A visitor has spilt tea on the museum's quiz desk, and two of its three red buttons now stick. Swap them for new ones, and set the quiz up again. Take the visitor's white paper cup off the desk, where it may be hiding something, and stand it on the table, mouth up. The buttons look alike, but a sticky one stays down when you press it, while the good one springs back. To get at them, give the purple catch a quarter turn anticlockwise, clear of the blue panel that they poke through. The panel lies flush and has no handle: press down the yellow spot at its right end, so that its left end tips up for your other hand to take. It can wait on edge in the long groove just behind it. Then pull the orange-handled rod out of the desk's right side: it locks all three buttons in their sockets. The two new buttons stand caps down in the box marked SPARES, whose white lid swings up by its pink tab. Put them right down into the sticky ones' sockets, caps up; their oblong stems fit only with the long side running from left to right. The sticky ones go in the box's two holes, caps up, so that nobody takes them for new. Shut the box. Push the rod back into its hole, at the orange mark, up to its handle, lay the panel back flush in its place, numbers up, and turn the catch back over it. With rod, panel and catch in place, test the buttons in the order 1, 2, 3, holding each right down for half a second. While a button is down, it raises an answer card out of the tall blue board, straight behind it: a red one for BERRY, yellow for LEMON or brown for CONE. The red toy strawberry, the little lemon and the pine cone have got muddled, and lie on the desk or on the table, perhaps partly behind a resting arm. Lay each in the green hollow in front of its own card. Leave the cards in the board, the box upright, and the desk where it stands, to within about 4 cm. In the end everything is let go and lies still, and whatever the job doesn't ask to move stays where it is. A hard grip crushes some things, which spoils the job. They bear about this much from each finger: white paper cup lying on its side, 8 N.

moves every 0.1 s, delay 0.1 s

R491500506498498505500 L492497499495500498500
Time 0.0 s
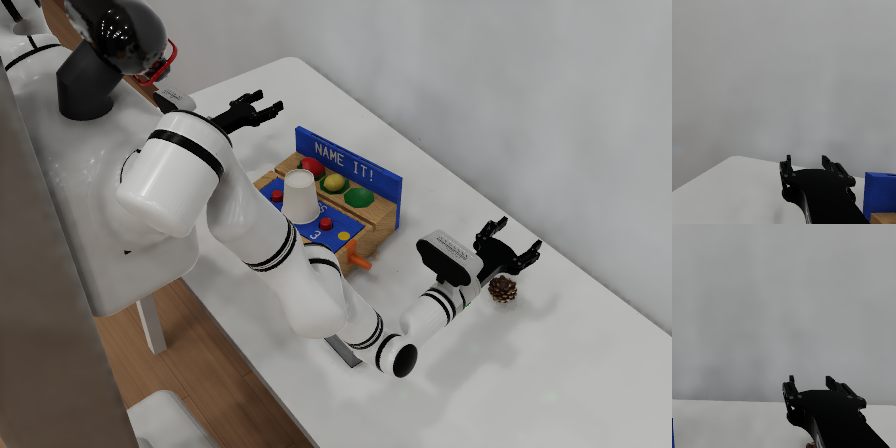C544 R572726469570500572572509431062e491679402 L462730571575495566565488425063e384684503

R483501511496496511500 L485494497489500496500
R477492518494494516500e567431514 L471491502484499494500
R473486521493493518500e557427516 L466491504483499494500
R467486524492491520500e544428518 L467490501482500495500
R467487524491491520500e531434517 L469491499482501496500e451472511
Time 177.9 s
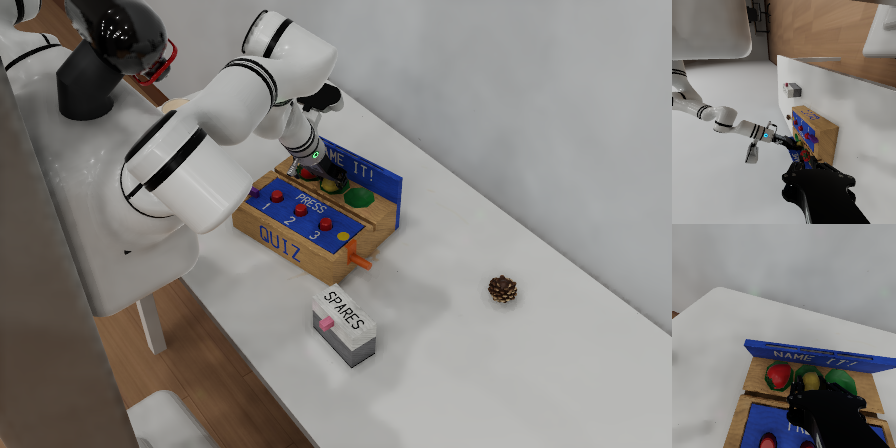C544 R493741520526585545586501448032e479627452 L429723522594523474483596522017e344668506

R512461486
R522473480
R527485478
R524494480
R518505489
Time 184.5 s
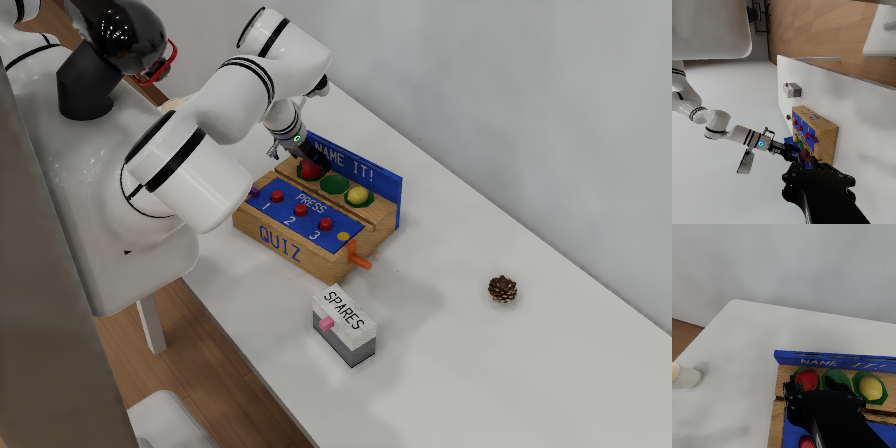C544 R483738529519584550583513446061e477629453 L429723522594523474483596522017e344668506

R500507503
R501508502
R501509502
R501508502
R501506500
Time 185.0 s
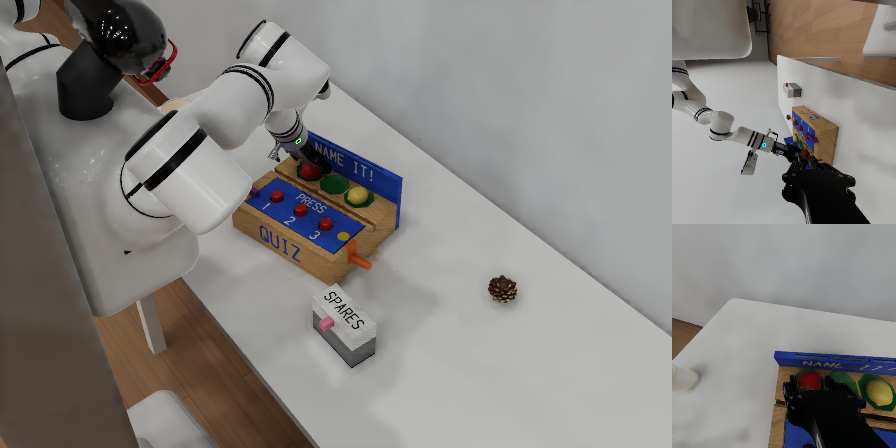C544 R483741531519584550583513446061e477633453 L429723522594523474483596522017e344668506

R500503499
hold
hold
hold
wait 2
R501501499500500501460
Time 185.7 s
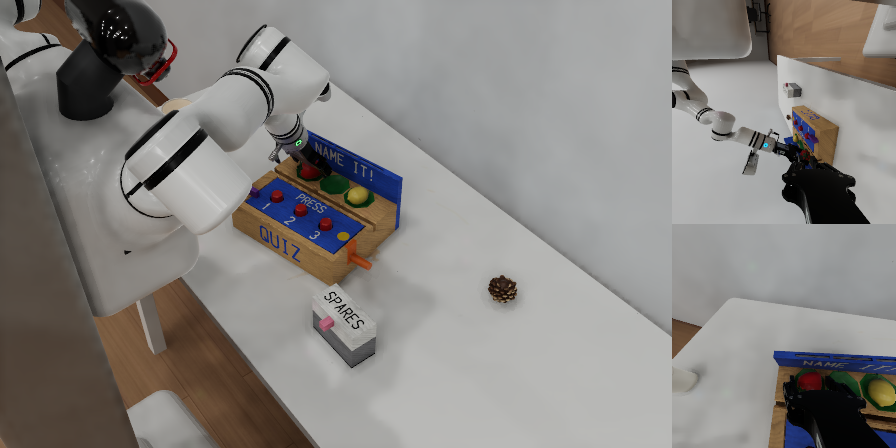C544 R483742531519585550583514445061e477635452 L429723522594523474483596522017e344668506

R501501500500500501460
R501500500500501500460
R501499501500501500460
R499499500500499500460
R500500500500500500460
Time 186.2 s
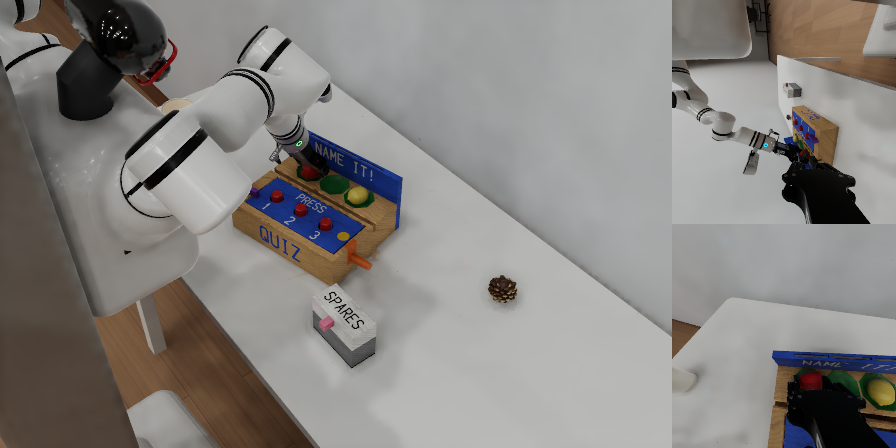C544 R483742531519585549582514445046e477634452 L429723522594523474483596522017e344668506

R499486499500499499490
R497473497499499498490
R502464492499498496490
R509462486499498496490
R518473479499497496490
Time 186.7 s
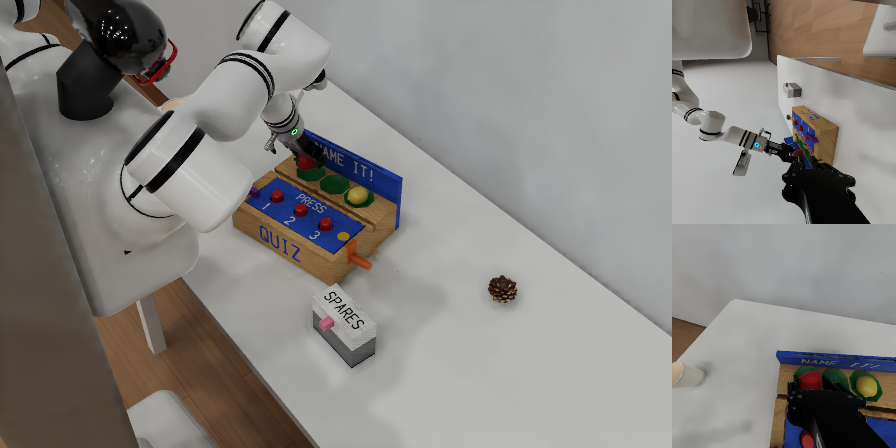C544 R482733527520585548583511446046e478625453 L429723522594523474483596522017e344668506

R525484477500498496490
R519493482499498497490
R512504492499498498490
R510513498499498498490
R508520499498498498490
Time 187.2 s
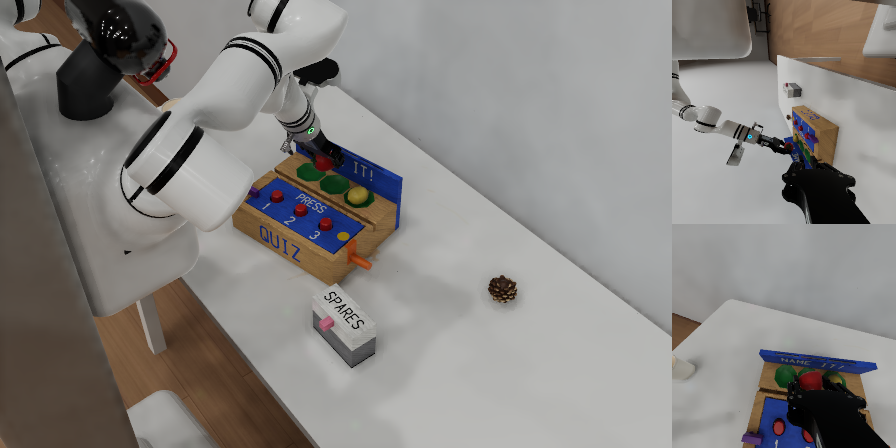C544 R491729520523585548586505449046e482616450 L429723522594523474483596522017e344668506

R502519502499498498490
R501516502
R499511500
R500509500499499499490
R500509501
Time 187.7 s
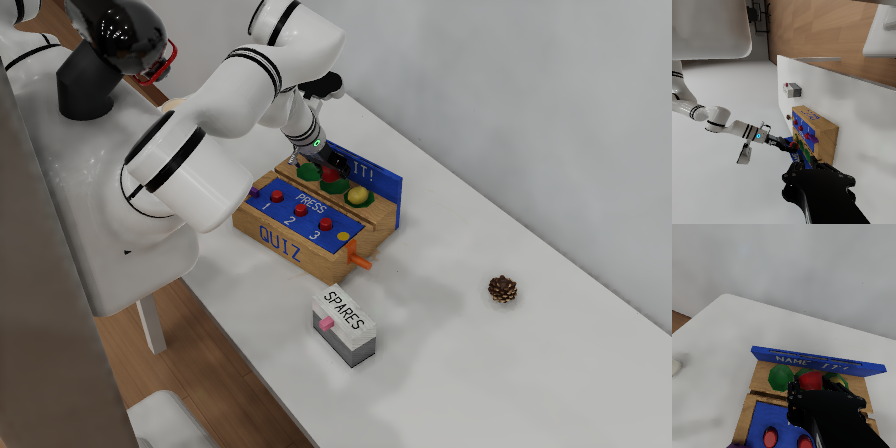C544 R493736521525584547587502450046e481622451 L428723522594523474483596522017e344668506

R500509501
R500509501499500500490
R501509501
R501509500499500499490
R500506499
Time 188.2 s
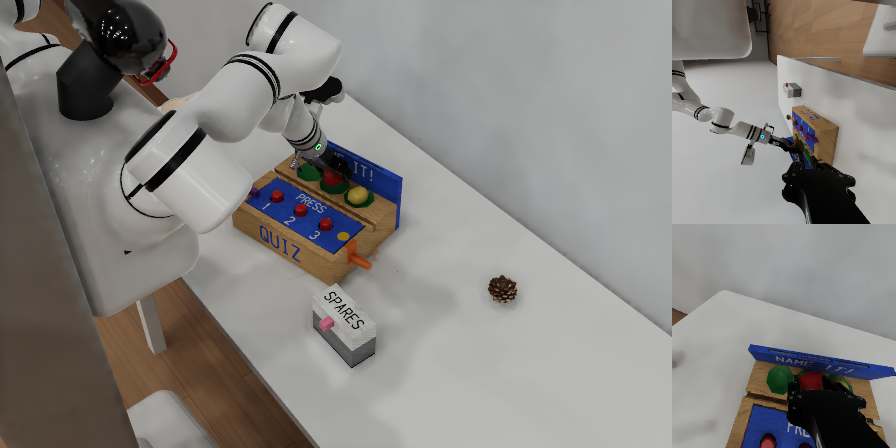C544 R494739522526585547587501451046e480626452 L428723522594523474483596522017e344668506

R498503499
hold
hold
hold
R500500499500500500514
R500500499500500500508
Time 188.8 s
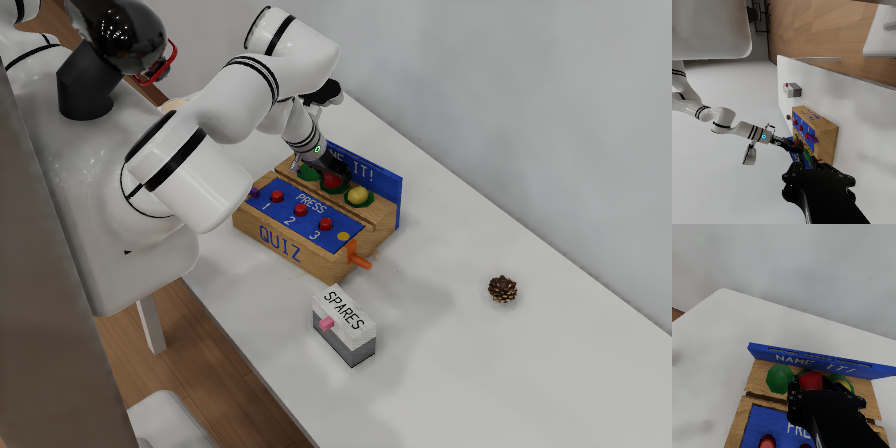C544 R494740522526585547587500451047e480627452 L428723522594523474483596522017e344668506

R500500499500500500506
hold
hold
hold
R497486497500502500500
R494472493500504500500
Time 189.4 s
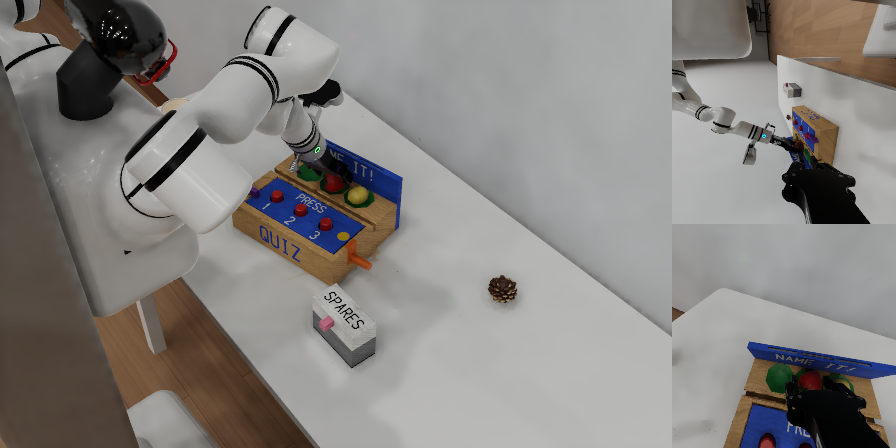C544 R494740521526585546587500450054e480626452 L428723522594523474483596522017e344668506

R498463490500504500500
R504462486500505499500
R517479482501505499500
R525495480501504500500
R530505476500503500500
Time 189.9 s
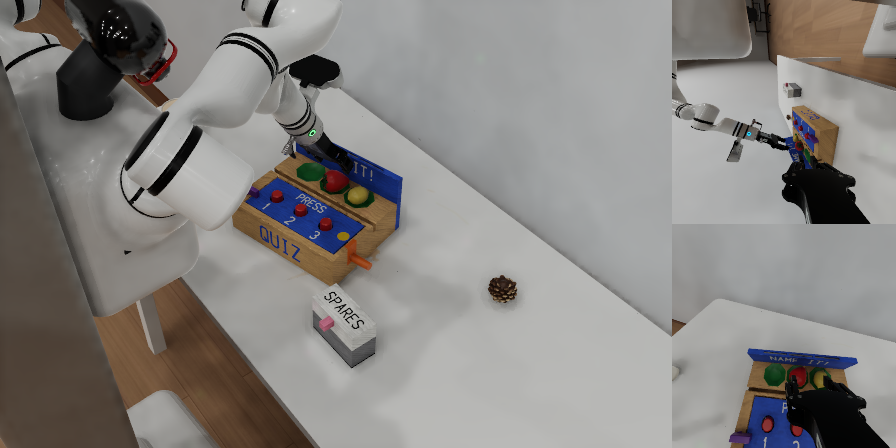C544 R496727514530585544582500443054e481613450 L428723522594523474483596522017e344668506

R518504484
R519505484499502500500
R523506480500504500500
R530508475500505500500
R520506482
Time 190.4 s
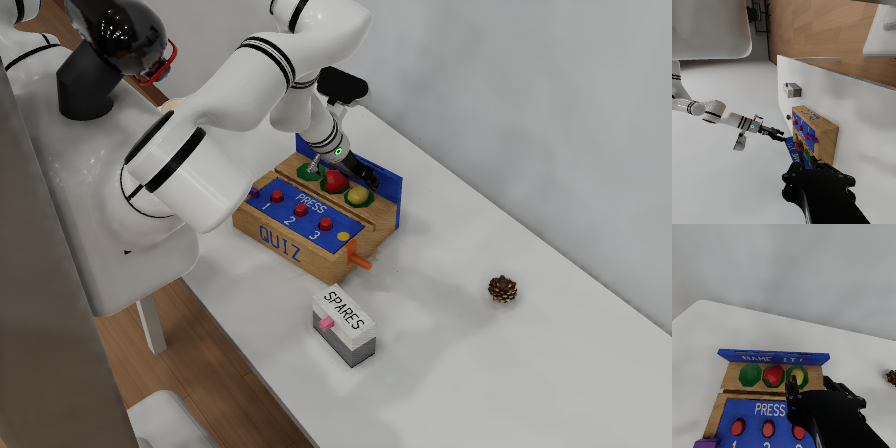C544 R508730505532584543580500439054e490613445 L428723522594523474483596522017e344668506

R521505483500503501500
R524506480500503501500
R531508475499504500500
R520506483500503500500
R519506483500503501500
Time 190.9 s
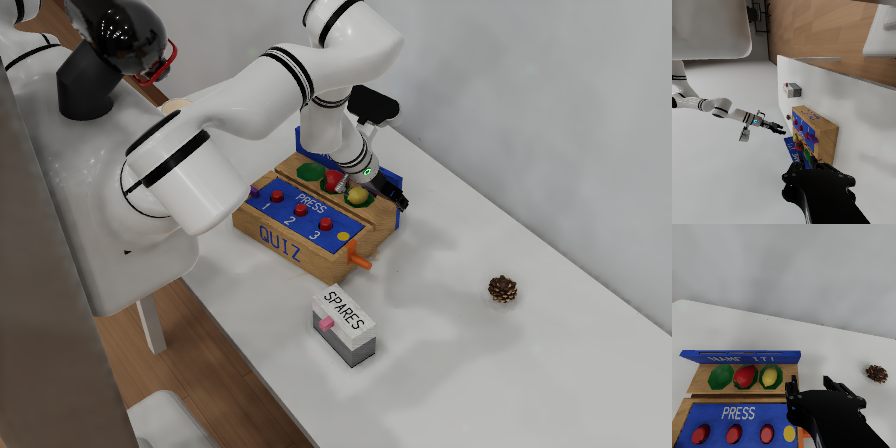C544 R520733495535585541577499436054e499615439 L428723522594523474483596522017e344668506

R523507479500503501500
R531508475500505500500
R520506482500503500500
R520506482500503501500
R524506480500503501500
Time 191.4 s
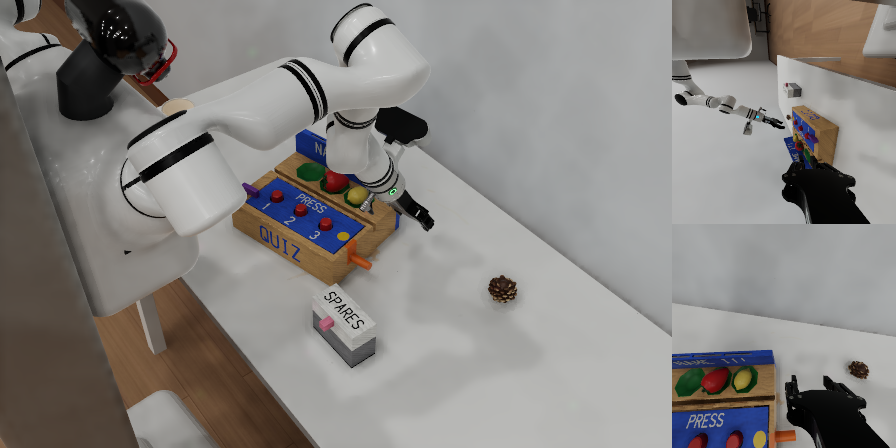C544 R530735486536585539574500432054e507617431 L428723522594523474483596522017e344668506

R531507475500505500500
R521505483500503500500
R520506482500503500500
R524507480500503500500
R530508475500504500500
